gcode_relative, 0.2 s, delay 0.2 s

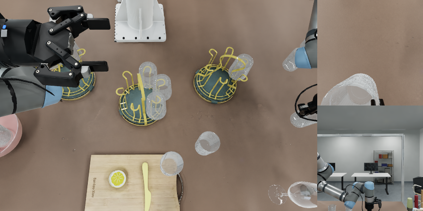R 594 -65 539, 1 100 0, 100 -1 -1, 88. L 575 634 90, 0 7 -100, -1 -100 -7, 8. Camera 834 -16 815, -40 9 -91, 7 100 7

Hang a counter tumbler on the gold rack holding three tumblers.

T2 G91 G1 X0.0 Y0.0 Z0.0 A0.0 B0.0 C0.0 S0.0
